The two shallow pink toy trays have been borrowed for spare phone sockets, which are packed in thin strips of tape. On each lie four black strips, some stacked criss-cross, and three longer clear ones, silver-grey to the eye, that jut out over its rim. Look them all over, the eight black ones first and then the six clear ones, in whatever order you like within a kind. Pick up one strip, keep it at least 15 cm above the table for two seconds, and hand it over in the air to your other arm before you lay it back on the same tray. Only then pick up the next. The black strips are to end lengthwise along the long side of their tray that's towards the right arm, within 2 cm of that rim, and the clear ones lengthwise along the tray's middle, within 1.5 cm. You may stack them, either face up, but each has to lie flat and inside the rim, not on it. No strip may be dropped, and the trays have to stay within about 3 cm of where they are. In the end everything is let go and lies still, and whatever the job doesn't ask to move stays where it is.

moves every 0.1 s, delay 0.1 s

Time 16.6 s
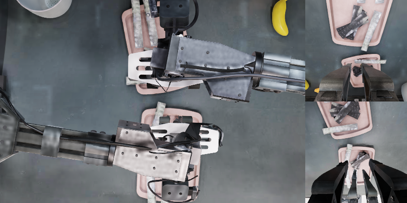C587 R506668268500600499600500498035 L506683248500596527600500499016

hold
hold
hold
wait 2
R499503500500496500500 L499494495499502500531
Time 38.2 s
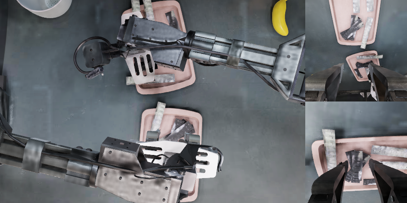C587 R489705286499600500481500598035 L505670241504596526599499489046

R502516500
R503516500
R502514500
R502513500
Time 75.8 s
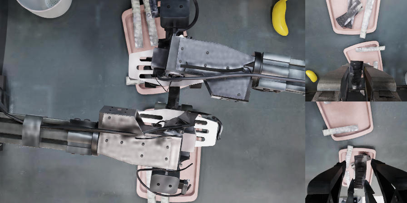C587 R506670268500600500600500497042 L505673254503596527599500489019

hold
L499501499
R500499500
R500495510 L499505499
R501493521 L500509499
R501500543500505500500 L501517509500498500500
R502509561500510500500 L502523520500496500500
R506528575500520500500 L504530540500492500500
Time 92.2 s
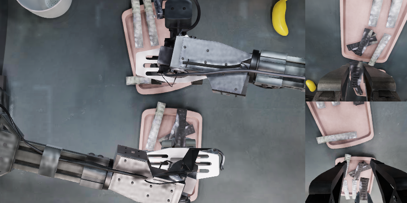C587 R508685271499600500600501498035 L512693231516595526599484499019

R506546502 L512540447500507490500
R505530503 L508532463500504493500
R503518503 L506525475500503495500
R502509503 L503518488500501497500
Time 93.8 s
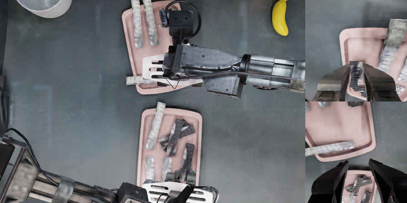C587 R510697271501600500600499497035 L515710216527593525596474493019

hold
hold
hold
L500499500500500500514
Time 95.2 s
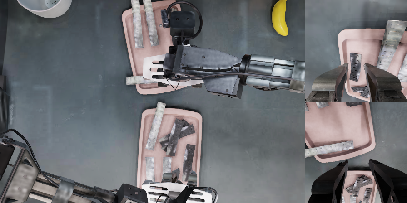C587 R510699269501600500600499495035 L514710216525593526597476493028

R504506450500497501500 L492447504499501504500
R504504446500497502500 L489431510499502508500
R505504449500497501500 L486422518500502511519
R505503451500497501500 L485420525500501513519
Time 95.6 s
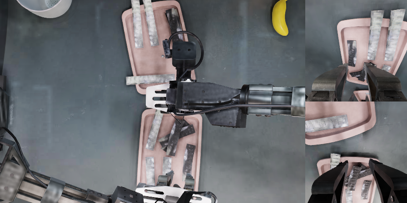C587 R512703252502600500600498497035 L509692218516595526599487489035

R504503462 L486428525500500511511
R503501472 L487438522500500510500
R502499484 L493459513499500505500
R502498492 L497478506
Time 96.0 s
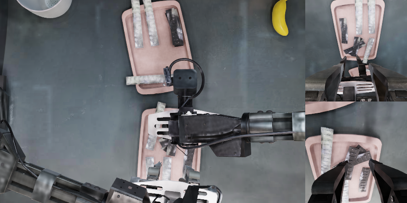C587 R513704242501600500600499499035 L505673225503596527599500489046

R501498496 L500491503
R501498497 L501494502
R501498497 L501495502
R501497497 L502495503
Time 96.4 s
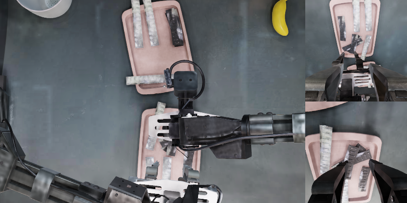C587 R513704242501600500600499499035 L504671225503596527599500489046

R500497497 L501495502
R500498498 L501496502
L500497501
L500497500
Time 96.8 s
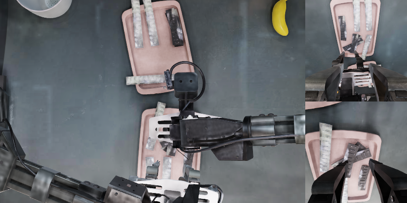C587 R513704242501600500600499499035 L505671225503596526599500489046

L500498500
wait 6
R499500501500504500500
R498500503500508500500
R496500505500515500500
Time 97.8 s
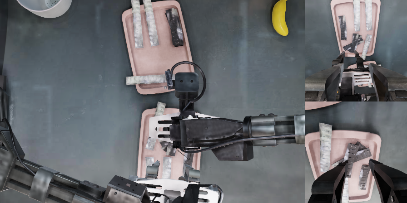C587 R513703242501600500600499495035 L505670225503596526599500489046

R493500507500521501500
R491504508500522501500
R490507510500520500500
R493514509500513500500
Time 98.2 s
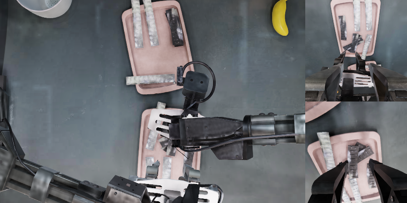C587 R511703243500600500596500471035 L505670225503596526599500489046

R495518507500507499500
R498518505500503499500
R500516504
R501512504
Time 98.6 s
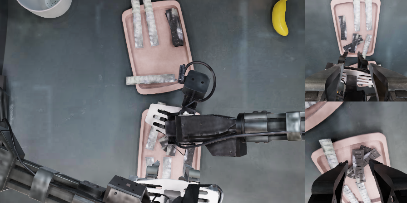C587 R509707243498600500594501466035 L505670225503596526599500489046

R502510504
R503509504
R503508504
R503507504
R503507504
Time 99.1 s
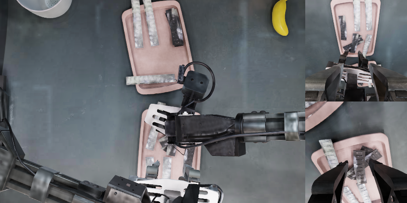C587 R509708243499600500594501466035 L505670225503596526599500489046

R502506503
R501504502
R501502501
hold
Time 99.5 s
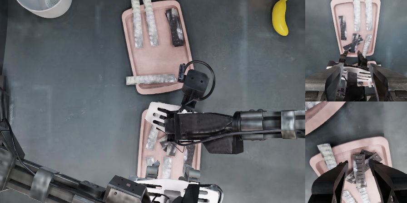C587 R510709244500600500594500465035 L505670225503596526599500489046

hold
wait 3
R500500500500500500480
R500500500500500500480
R500500500500500500489
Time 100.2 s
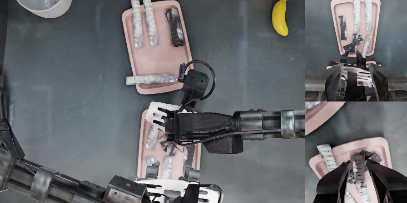C587 R510709244500600500594500465021 L505670225503596526599500489046

R500500500500500500494
R500500500500500500494
R500500500500500500494
R500494500500500500504
R500489500
R498475505500498501500
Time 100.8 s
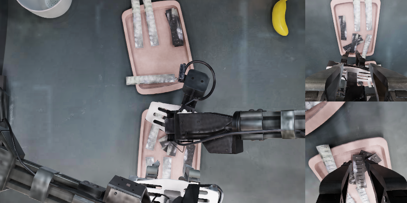C587 R511709244502600500594498465021 L505670225503596526599500489046

R494459509500496502500
R490442523500491503500
R488432533500487503500
R488428542500484503500 L500501503
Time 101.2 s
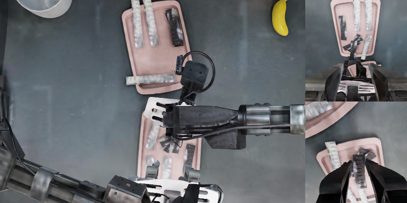C587 R510695250503600500597497474021 L505670225503596526599500489046

R488429546500483503500 L501501505500499500500
R489436541500484504500 L501502518500494500500
R491444535500487503500 L502504530501490500500
R493461522500492503500 L502506541501487500500
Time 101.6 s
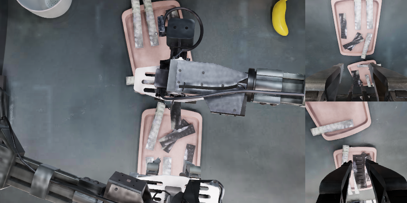C587 R507676265503600499600497494021 L505671230502596526600499494046

R494477510501496503500 L502507546500486500500
R495488503501498503500 L501505540500490501500
R496492500500498502500 L500503531500494501500
R496493500 L499503524
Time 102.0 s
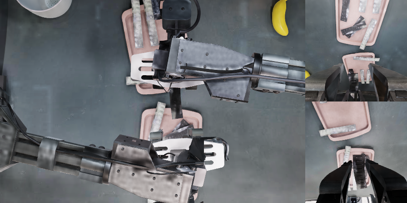C587 R507671267502600499600498497021 L506672245499596527600499508046

R496494500 L498502520
R496494500 L498501519
R497496500 L499501518
R498497500 L498502515
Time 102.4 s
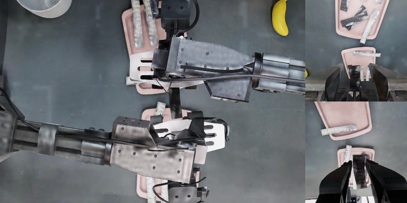C587 R506670268501600499600499497021 L506672251498596526600499508046

L499502510
L498502505
L498502502
L498502500
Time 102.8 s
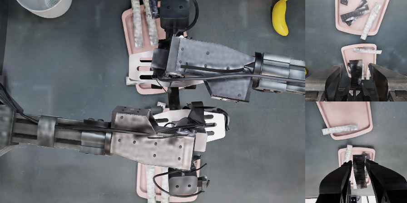C587 R506670268501600499600499498021 L506672254498597526600499508046

L498503500
L499502500
L499502500
hold
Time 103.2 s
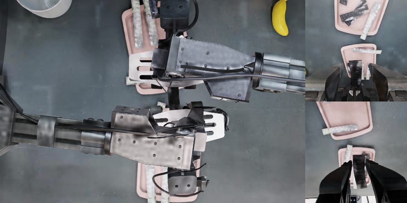C587 R506670268500600499600500498021 L506672254498596526600500508046

hold
hold
hold
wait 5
L500500500500500499468
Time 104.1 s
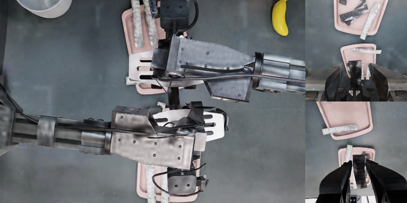C587 R506670268500600499600500498021 L506672254498596526600500508046

L500500500500500499468
L500500500500500500481
hold
hold
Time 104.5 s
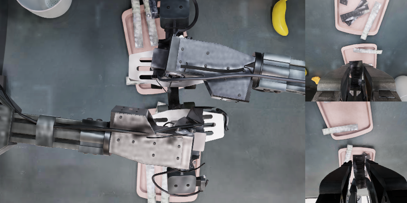C587 R506670268500600499600500498021 L506672254499596526600499507019

hold
L500500500500500500506
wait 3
R501500500500500500522
R501500500500500500522
R500500500500500500514
hold
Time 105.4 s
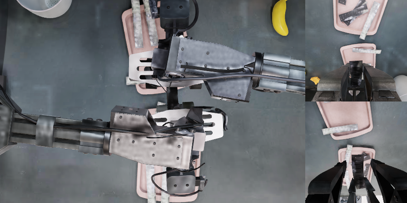C587 R506670268501600499600499498042 L506672254498596526600500508019

hold
hold
hold
hold
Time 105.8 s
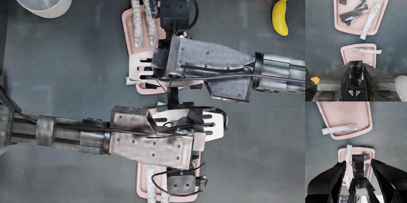C587 R506670267501600499600499498042 L506672254498596526600500507019

R500499500 L500501499
R500496504 L500505497
R500492508 L500510495
R501499511501504501500 L502521484501501499500
R503507513501508501500 L505531471501502498500
R509525509500517501500 L509540454501505496500
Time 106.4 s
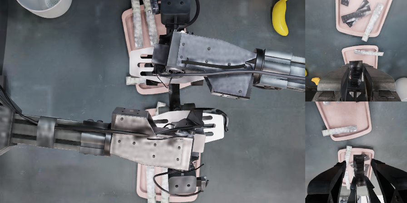C587 R506670270501600500600499495042 L508676251502596527600496507019

R514537505500523501500 L511547443501506495500
R518546503500528501492 L512551437501507494500
R519549501500530501492 L512553436500507494500
R519547501500528501495 L511551442500507495500
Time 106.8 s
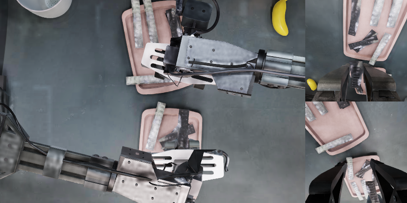C587 R512686271501600500593499464035 L513690231513596526599486500019

R517543502500525501500 L509548449501506495500
R512528501500517501500 L506538465501504497500
R508516501500510500500 L504531477501502498500
R504507501500505500500 L502523490
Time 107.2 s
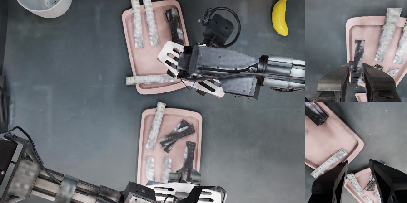C587 R516697271500600500583500444034 L515703217519595526598482494019

R502503501 L501519495
R502502501 L500517497
R503501501 L498517498
R503501501 L497515498
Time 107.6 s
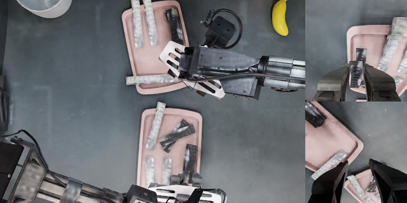C587 R516698271500600500582501443034 L517706216521594525598480494019

R502501501 L496513499
L495511499
L496510499
L496510499
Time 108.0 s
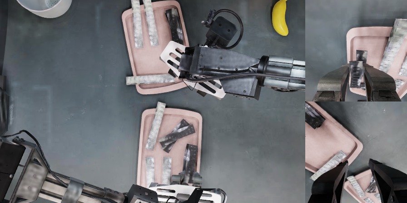C587 R516698271500600500582500442034 L517707216521594525598480494019

L495510499
L496507499
L498504498
L499502498
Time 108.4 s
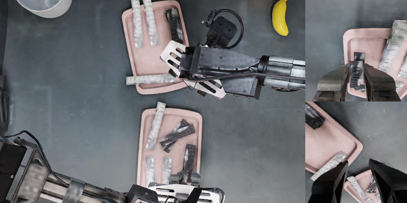C587 R516698271500600500582500442034 L516709216520595526598481494019

hold
hold
hold
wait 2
L500499500500500500514
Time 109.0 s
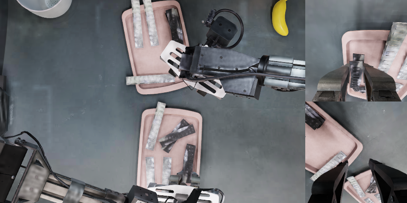C587 R516698271500600500582500442034 L516709215520595526598481494019

L500499501500500500509
hold
hold
hold
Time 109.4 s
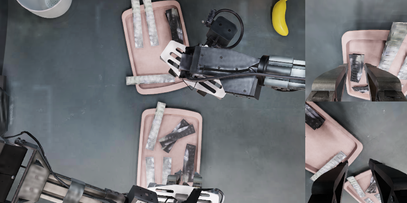C587 R516698271500600500581500442034 L516709216519595526598481494028

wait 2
R500501494500504500500 L500496500
R500502488500507500500 L499492498
R499504473500513500500 L496481500
R498506460500517500500 L494470499499500501500
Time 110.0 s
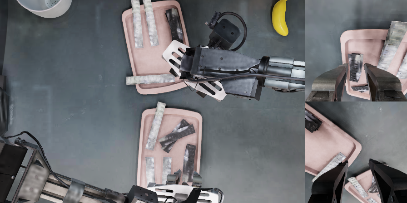C587 R517699269501600500574500433034 L515709216518595527598483495028

R498509449500521500500 L487451504499498503500
R499510446500523500500 L480436509499496504500
R500510449500523500500 L475426515499494506518
R500510452500521500500 L471423521498493507519
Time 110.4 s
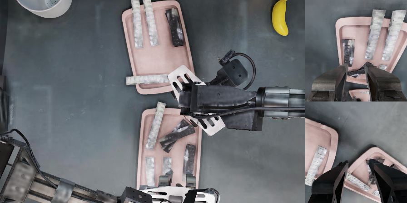C587 R516702252500600500550500413034 L508693218510595528600490499035

R500509463500516500500 L473429522498492507511
R501509471500511499500 L476437522498493506500
R502509484500505498500 L485457514499496504500
R502508492 L492473507
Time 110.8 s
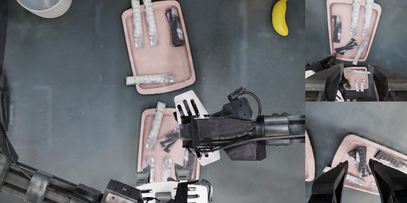C587 R515702241499600500535501406034 L499674225498596528600500508046

R502507496 L497485503
R502507496 L500489502
R502507496 L501490502
R501505497 L501491501
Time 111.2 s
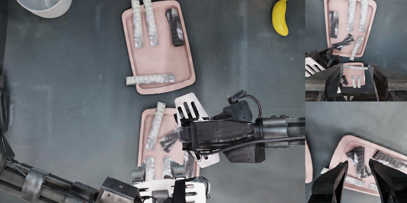C587 R516704241500600500534500406034 L498673226497596528600501508046

R500503498 L501491501
R500501498 L501491501
L501493501
L501495500
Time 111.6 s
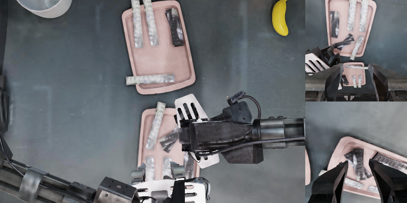C587 R516704241501600500535500406034 L498671225498596528600500507046

L501498501
hold
hold
hold
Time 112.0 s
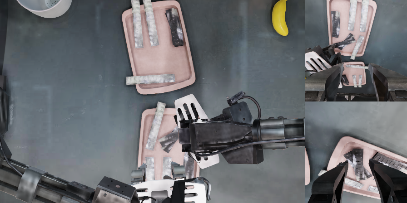C587 R516704241501600500535500406034 L498670226498596527600500508046

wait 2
R500503501
R501506501500499501500
R501512501
R503517501
R504517501
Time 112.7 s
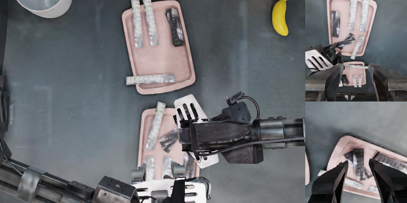C587 R515707241499600500535501406034 L498670226498596527600500508046

R504514501
R503509501
R503506501
R503504501
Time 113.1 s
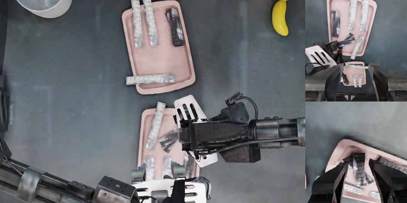C587 R515710241499600500535501406034 L498670226498596527600500507046

R503503501
R503503501
R503503501
R503502501
R502501501
hold
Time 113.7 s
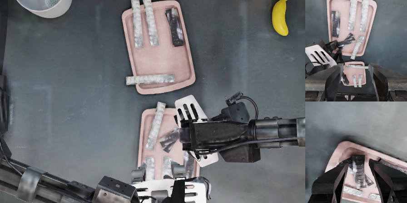C587 R516710241500600500536500407034 L498670226498596527600500507046

hold
hold
R500500501500500500480
R500500501500500500480
R500500500500500500489
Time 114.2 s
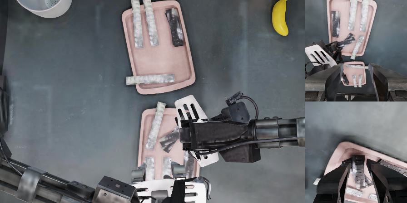C587 R516710241500600500536500407021 L498670226498596527600500507046

R500500500500500500493
R500500500500500500493
R500500500500500500494
R500495500500500500504
R500489500500500500490
R498477504500495500504
R494463507500490501500
